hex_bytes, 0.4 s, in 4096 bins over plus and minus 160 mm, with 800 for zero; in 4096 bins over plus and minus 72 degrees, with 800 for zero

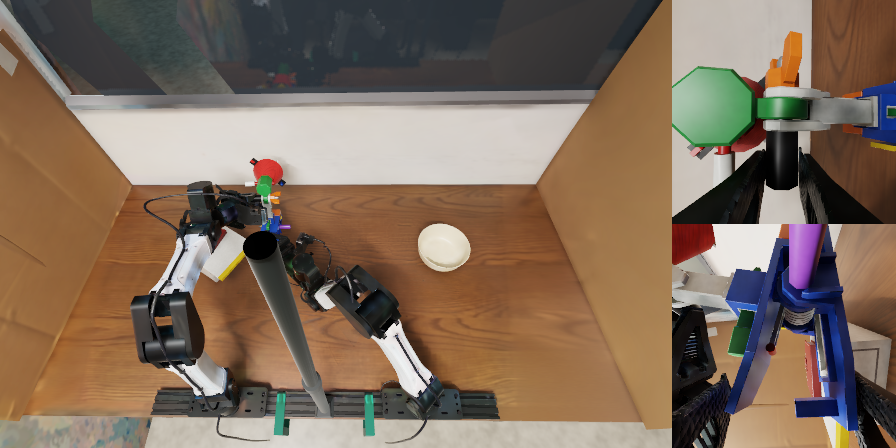R -215 867 513, -71 0 70, -1 100 -1, 75. L -252 764 593, 45 46 77, 0 86 -51, 20. Camera 1017, -1 83 55, 100 1 0

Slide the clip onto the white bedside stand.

8087FF807802801805549800800800800800800FFF
